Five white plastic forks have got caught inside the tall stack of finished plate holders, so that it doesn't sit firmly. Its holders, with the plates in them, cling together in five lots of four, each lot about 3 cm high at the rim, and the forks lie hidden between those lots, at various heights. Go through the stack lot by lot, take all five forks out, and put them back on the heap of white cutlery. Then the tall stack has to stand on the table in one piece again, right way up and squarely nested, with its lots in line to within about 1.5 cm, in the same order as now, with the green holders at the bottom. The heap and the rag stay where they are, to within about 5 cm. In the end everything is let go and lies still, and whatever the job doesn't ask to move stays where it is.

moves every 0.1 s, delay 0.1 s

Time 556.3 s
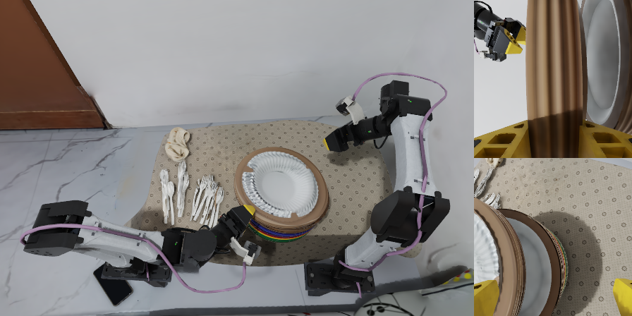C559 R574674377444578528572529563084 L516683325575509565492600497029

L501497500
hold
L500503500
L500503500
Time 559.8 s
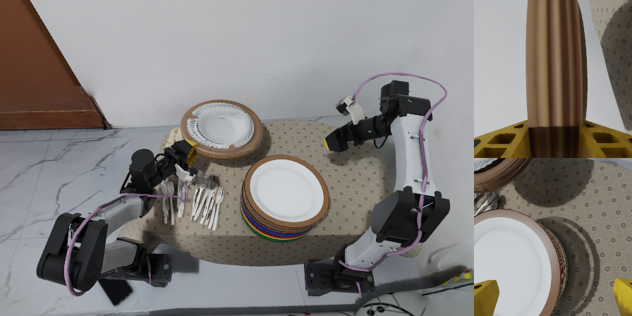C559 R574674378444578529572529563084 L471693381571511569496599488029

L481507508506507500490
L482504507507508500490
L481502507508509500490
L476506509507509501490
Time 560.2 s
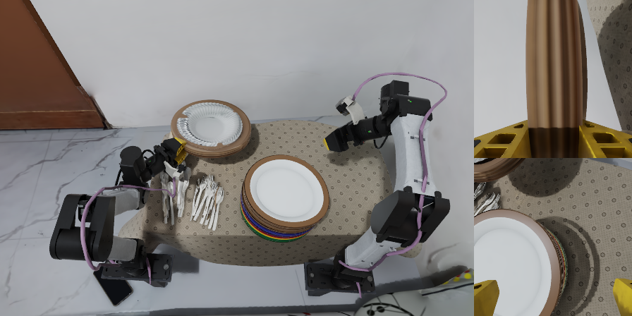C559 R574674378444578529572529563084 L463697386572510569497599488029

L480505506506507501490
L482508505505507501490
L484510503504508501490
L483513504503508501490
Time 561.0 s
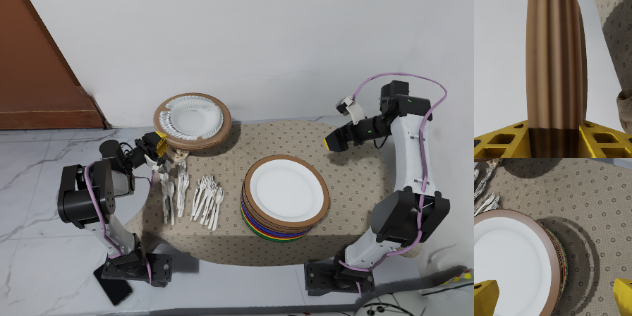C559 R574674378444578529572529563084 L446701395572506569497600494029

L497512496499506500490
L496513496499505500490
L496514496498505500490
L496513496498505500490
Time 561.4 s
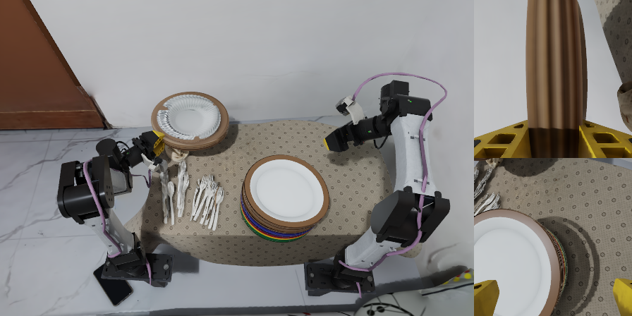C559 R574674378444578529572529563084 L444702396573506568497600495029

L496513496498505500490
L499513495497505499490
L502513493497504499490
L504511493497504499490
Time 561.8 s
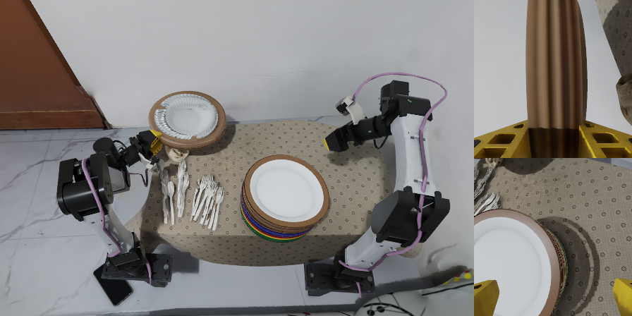C559 R574674378444578529572529563084 L442702397573505568496600496029

L504511492497504499490
L504512492496504499490
L504512492496504499490
L504511493496504499490
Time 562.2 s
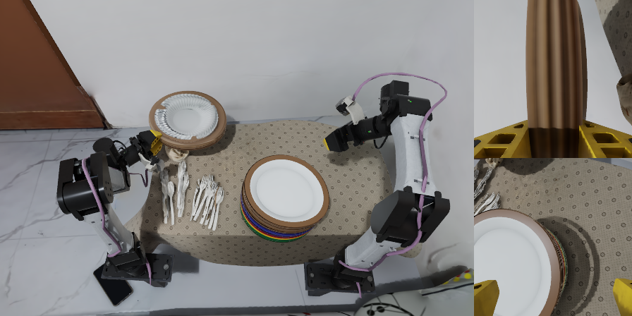C559 R574674378444578529572529563084 L443703396574505567496600497029

L503510494496502498490
L501509495496501498490
L501507497497500499490
L500503498
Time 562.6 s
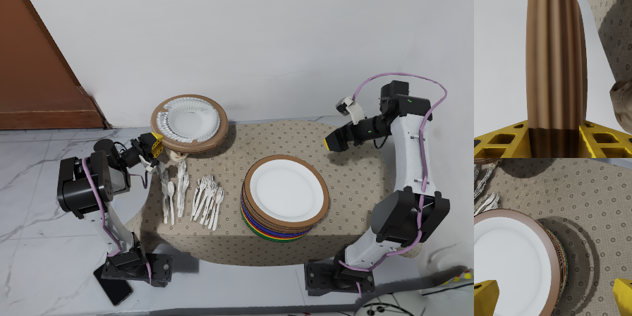C559 R574674378444578529572529563084 L443705395576506565496600494029

hold
hold
hold
hold
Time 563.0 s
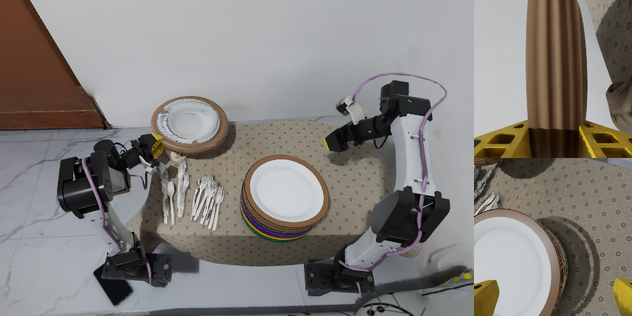C559 R574674378444578529572529563084 L443705395576507565497600493029

hold
hold
R499501495499504501471
R498501490497507502471
R497501480494514503485
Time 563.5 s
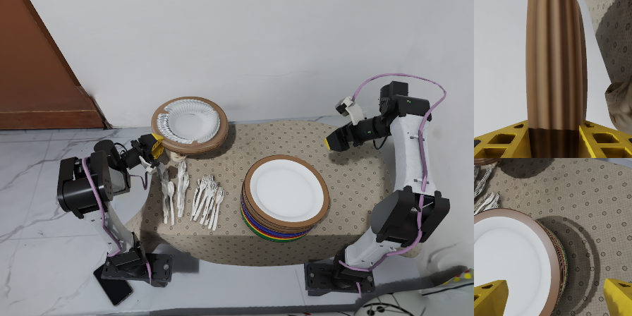C559 R574677377444578527573532561056 L443705395576507565497600493029

R496494474493519504500
R496492469493523504500
R495492470492525505500
R495496471490526506500
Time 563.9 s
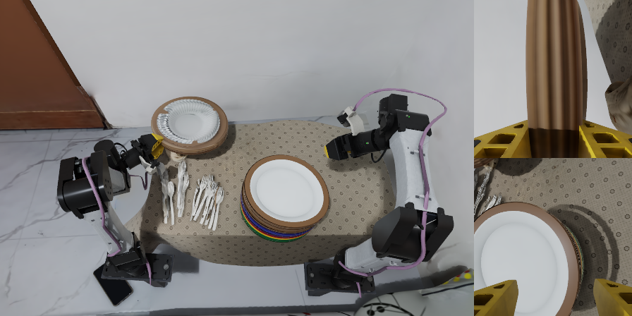C559 R573677367447579530582539543055 L443705395576507565497600493029

R495498472489527506500
R495499473489527506500
R495499472489527506500
R496499472489528506500
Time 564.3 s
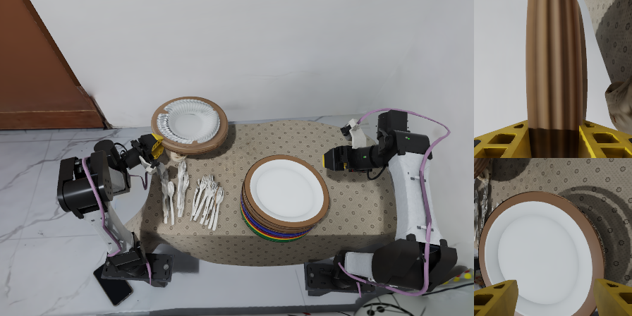C559 R570679355450580533587548513055 L443705395576507565497600493029

R496500472489528506500
R496502473488528506500
R497504474488528506500
R498507475488528506500
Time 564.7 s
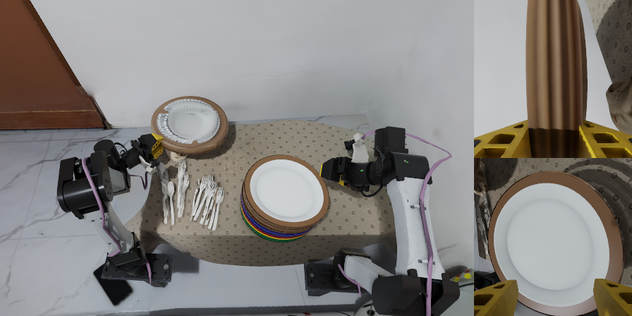C559 R568680346454581535584553490055 L443705395576507565497600494029

R498509475488528506500
R498511476488528506500
R499512478488529506500
R500515479488529506500
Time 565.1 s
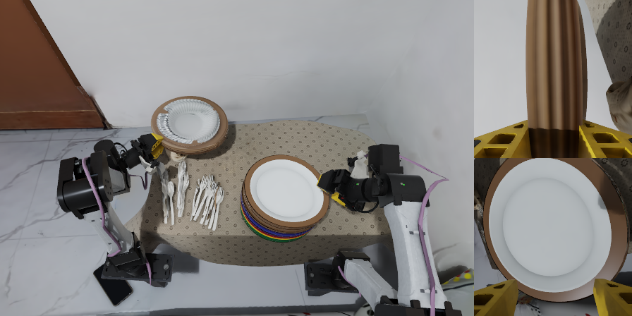C559 R566685337457583535575554463055 L443705395576507565497600494029

R500515482490528505500
R501510489493523504500
R502507493495520503500
R503506496496519503500
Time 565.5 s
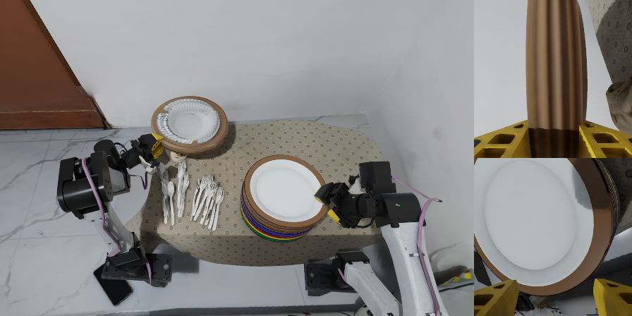C559 R566690330461585535563553443055 L443705395576507565497600494029

R502507495496516502500
R501505496497514502500
R501503498499512502500
R502502498499511502500
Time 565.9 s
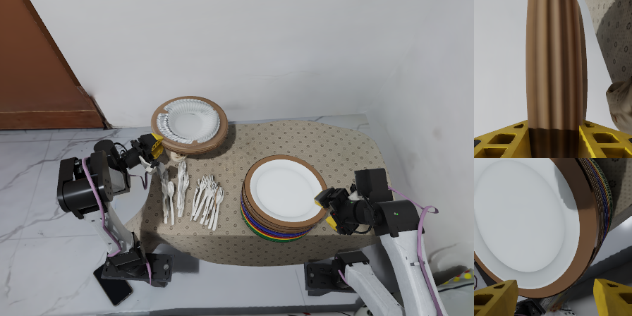C559 R565693327462586534554550432055 L443705395576507565497600494029

R502502498499511501500
R501502498499510501500
R501502498500509501500
R502500501501508501500
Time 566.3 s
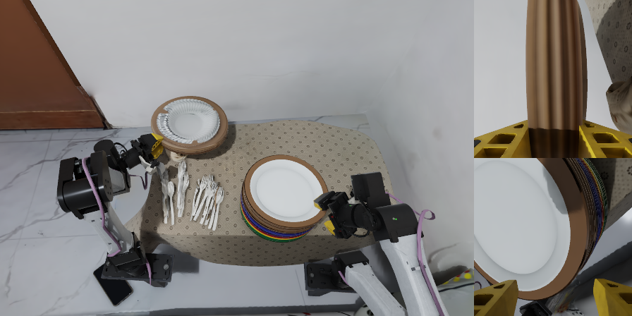C559 R565695325463587533549548427055 L443705395576507565497600494029

R503498503502506500500
R502497504503504500500
R502497504503503500500
R501497504503502500500
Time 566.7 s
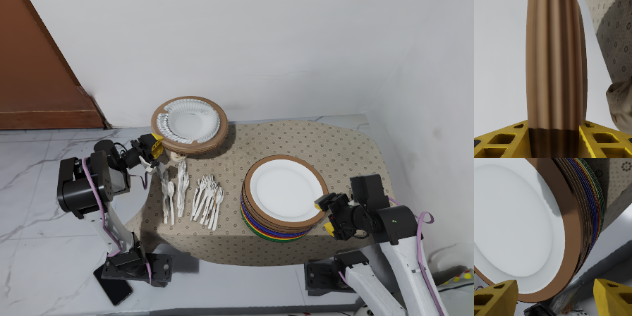C559 R565695325464587534546548425055 L443705395576507565497600494029

R501496504503502500500
R501497503503502500500
R501497503
R501498502
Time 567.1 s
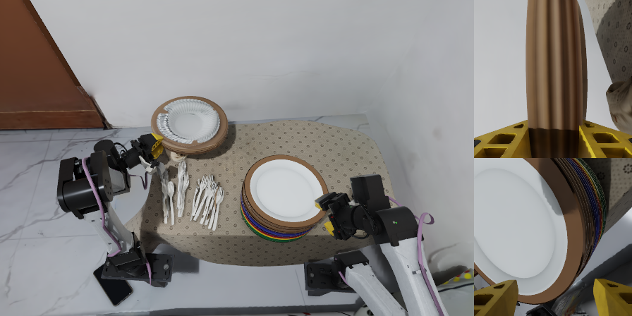C559 R565694326465586536545550426055 L443705395576507565497600494029

R500499501
hold
hold
R499509501
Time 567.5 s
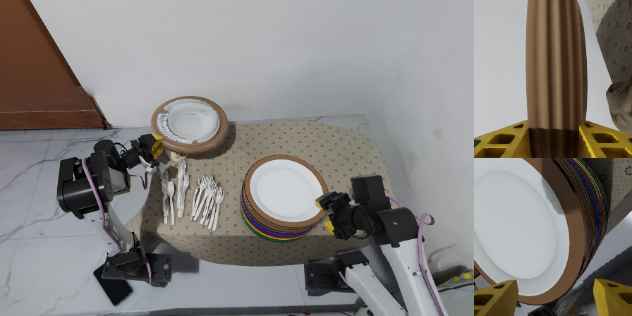C559 R565695326465586537544550426055 L443705395576507565497600494029

R497519503
R496527503
R496525504
R497519506
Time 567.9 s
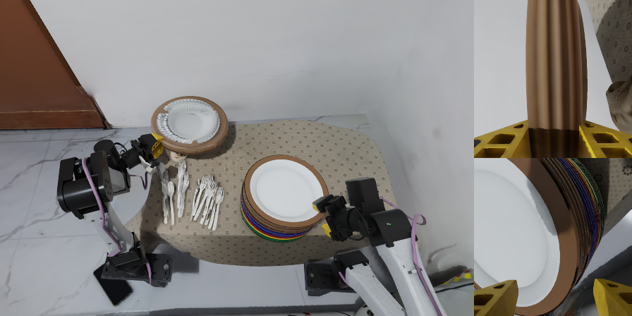C559 R564702326465587535545548425055 L443705395575507565497600494029

R498514507503500501500
R498511506503500501500
R498509504
R498508503
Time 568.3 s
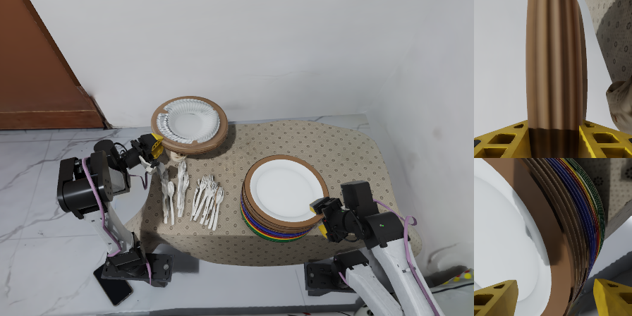C559 R564707327465586536545550426055 L443705395575507565497600494029

R499508502
R499509501
R499509501
R500507500
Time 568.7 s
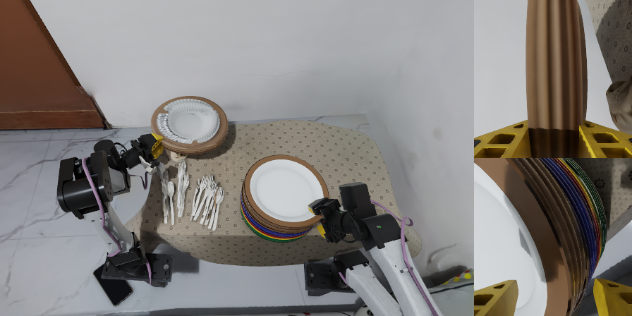C559 R564709328465586537545550426055 L443705395575507565497600494029

R500504500
hold
hold
hold
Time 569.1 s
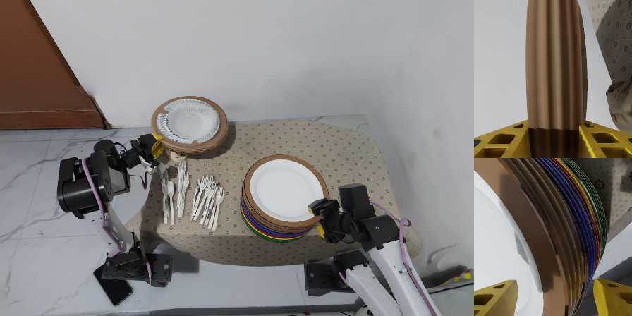C559 R564710328464586537545551426055 L443705395575507565497600494029

hold
R500501500500500500460
R500500500500500500460
R500500500500500500464
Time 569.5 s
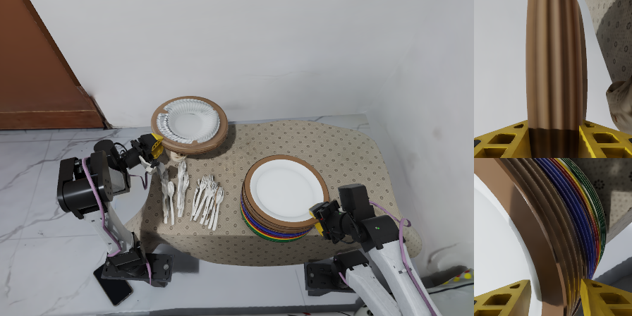C559 R564710328464586537545551426033 L443705395575507565497600494029

R500500500500500500467
R500500500500500500467
R500500500500500500467
R500488500
R500476500
R500464500
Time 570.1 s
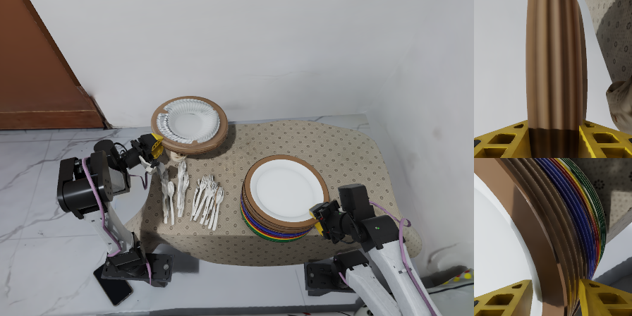C559 R564710327466587536545549425033 L443705395575507565497600494029

R498455502
R496462505504499502490
R495474506505499503490
R495484505504499503469
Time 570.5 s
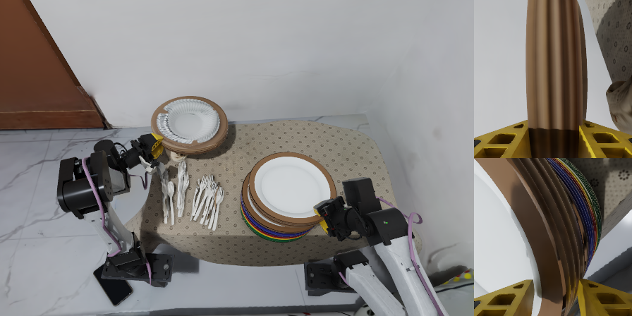C559 R565702326468588534545546424030 L443705395575507565497600494029

R495487505504499503470
R494486507505499504471
R494485508505498504472
R494485508505498504490
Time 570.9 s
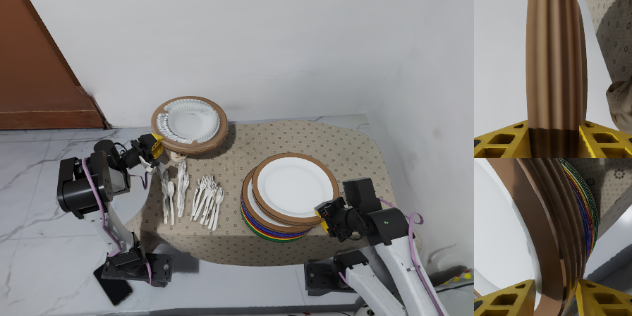C559 R565701326468588534545546423029 L443705395575507565497600494029

R494488507505499503490
R495493505504498502490
R497497504
R498497503
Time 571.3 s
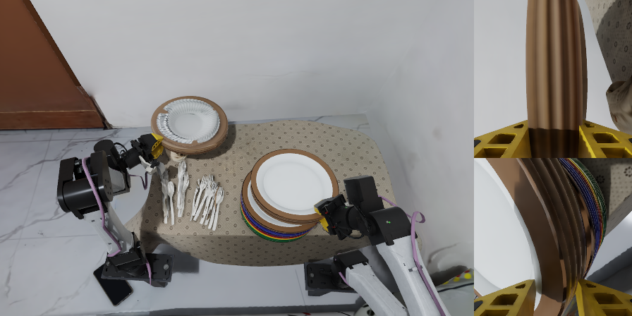C559 R564699327466587536545548425029 L443705395575507565497600494029

R498498503
R499498502
hold
hold
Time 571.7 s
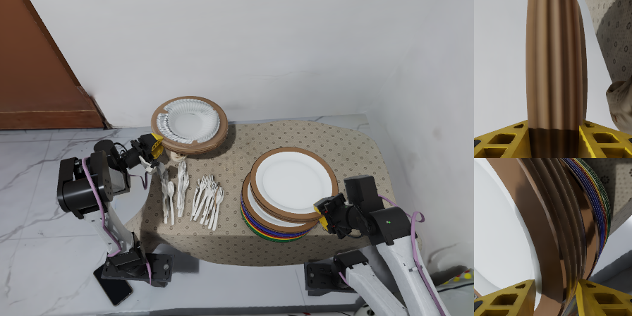C559 R564699328465586537545550426029 L443705395575507565497600494029

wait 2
R503500503500503500490
R506500507500505500490
R514499514501511500490
R520498521501516500490
R527498527502521500490
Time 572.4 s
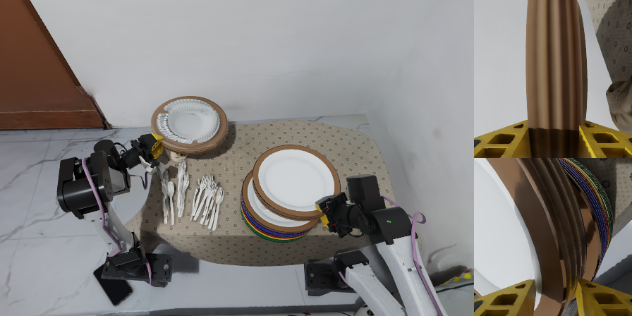C559 R567698330468586540538551423029 L443705395575507565497600494029

R530497529502523500490
R535497530503525500490
R538497529503525500490
R542499527503526500490
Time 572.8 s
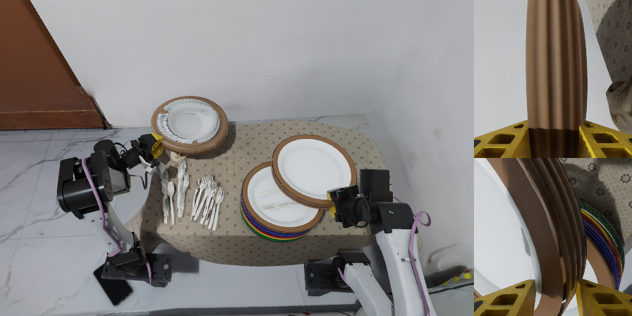C559 R577698338478585548518552416029 L443705395575507565497600494029

R544500525503526499490
R532499518502519499490
R531504516503519499490
R533509515502521499490
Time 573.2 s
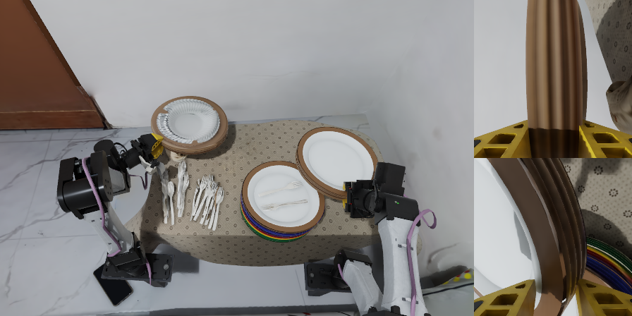C559 R587699344489585552499552415029 L443705395575507565497600494029

R534522513502520499490
R533537509500517499490
R529546505499513499490
R520534503499509499490
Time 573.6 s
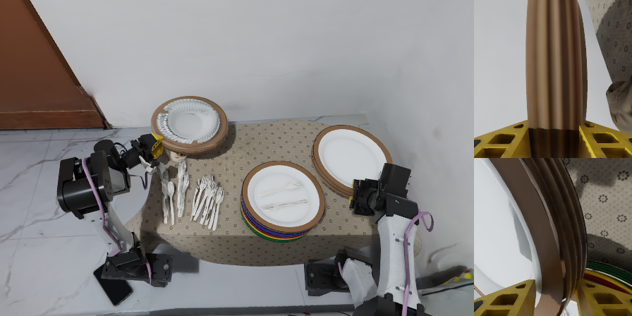C559 R596707346497584554485553417029 L443705395575507565497600494029

R517531505501507499490
R517532507503507498490
R518538505502508498490
R514539502501507499490
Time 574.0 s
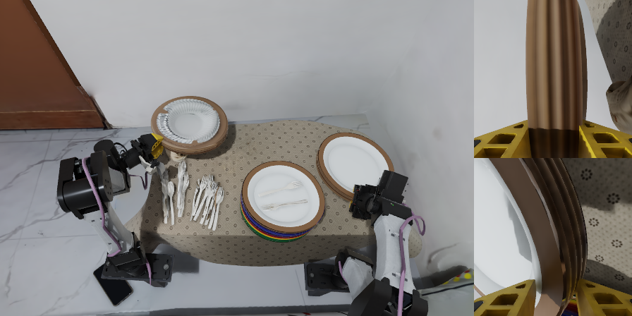C559 R600717347500584554480553418029 L443705395575507565497600494029

R511532502501505499490
R510524503502505498490
R509518504503504498490
R508516502502503498490
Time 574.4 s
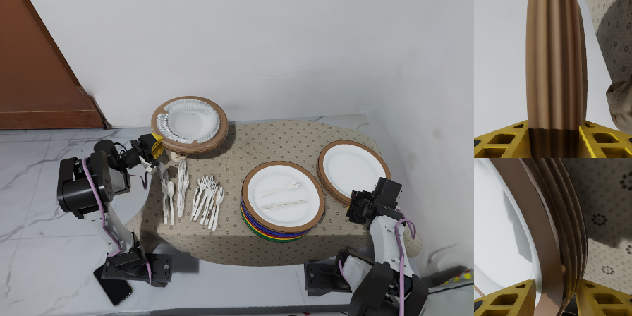C559 R602726348502584555479554419029 L443705395575507565497600494029

R507515500501503499490
R505516498500503499490
R504514497
R503514496
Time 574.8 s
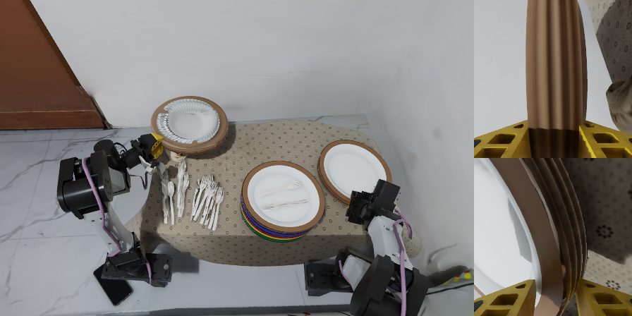C559 R603729349503583556478555420029 L443705395575507565497600494029

R502515496
R502516495
R502514495498503500490
R503511495498503500490
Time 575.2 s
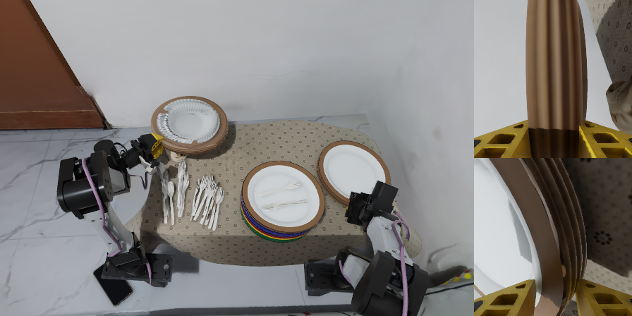C559 R603731349503583556479555420028 L443705395575507565497600494029

R503508495498503500490
R503507495499503500490
R502508494498502500490
R502508494498502500490
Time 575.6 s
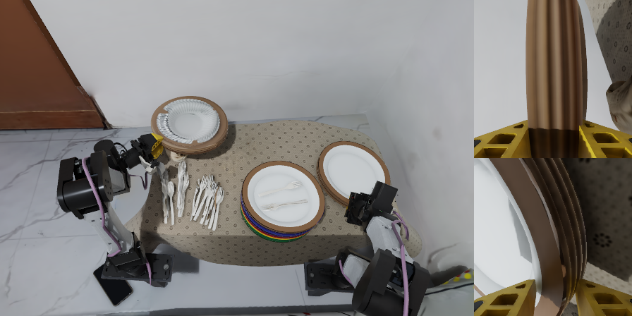C559 R603731349503582557479556420028 L443705395575507565497600494029

R502507494498502500490
R502506495
R501505495
R500505495
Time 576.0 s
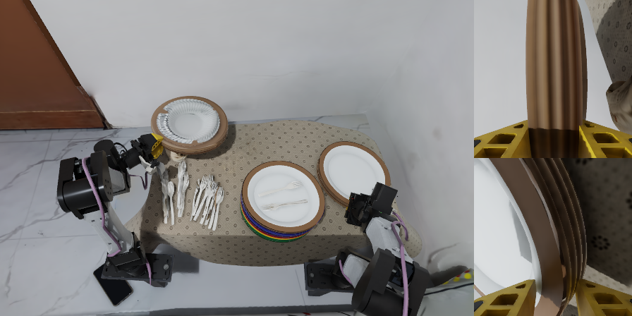C559 R603732349503582557478557420028 L443705395575507565497600494029

R500505495497501500490
R500505495497501500490
R500505495497501500490
R500504495
R500504495
R500504495
R500504495
R500504496
R500504496497501500527
R500504496498501500527
R500504496498501500522
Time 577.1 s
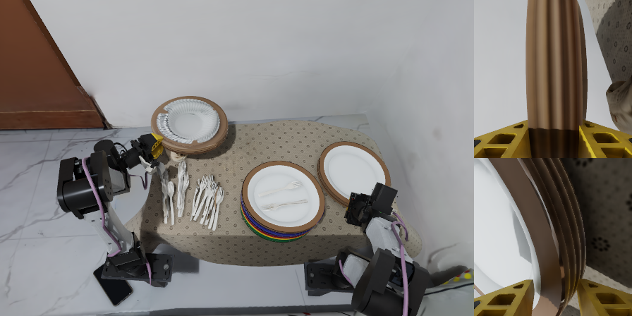C559 R604732348506583556478556420053 L443705395575507565497600494029

R497501498
R496499501
R496499501500498503500
R495486499500498503500
R496474498
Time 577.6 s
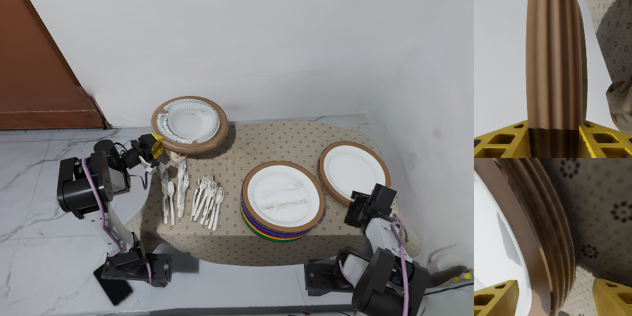C559 R603733347505584554477553419054 L443705395575507565497600494029

R493451497501498501480
R489437496500497501480
R468443490491492503489
R449458483482488505500
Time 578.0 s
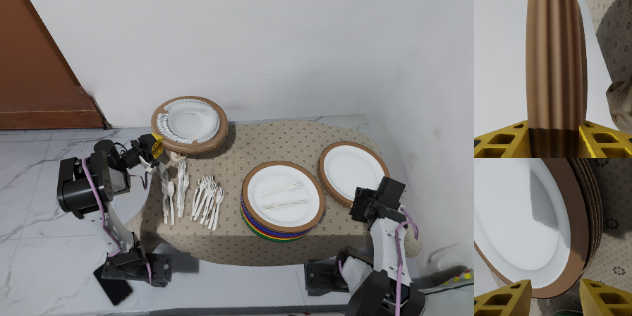C559 R601714349504581558480558421034 L443705395575507565497600494029

R445478478477488506500
R453488475477492505500
R462490477479495503500
R477492482485498501500
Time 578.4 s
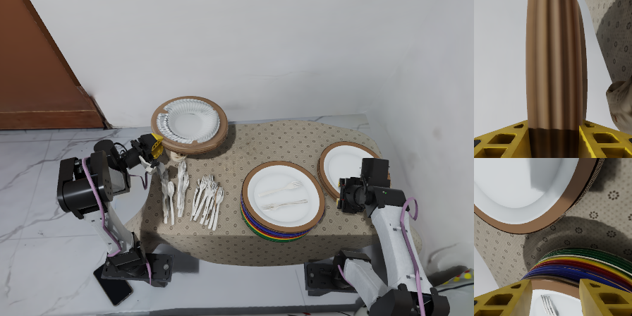C559 R583707346490591541493540409034 L443705395575507565497600494029

R475491486487497501500
R472492487486496501500
R463490489485493501500
R461490490485493501500
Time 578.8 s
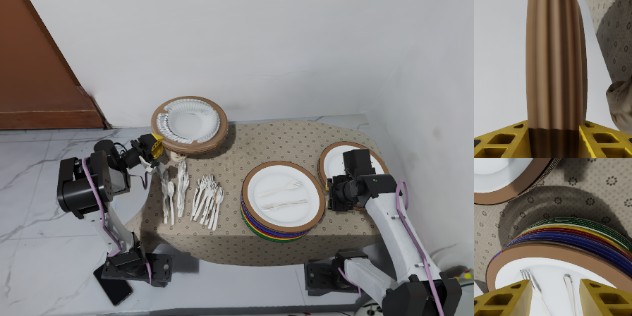C559 R572704344485595527500527404034 L443705395575507565497600494029

R461492488485493501500
R464495487485493502500
R465497488485494502500
R468498488486494503500
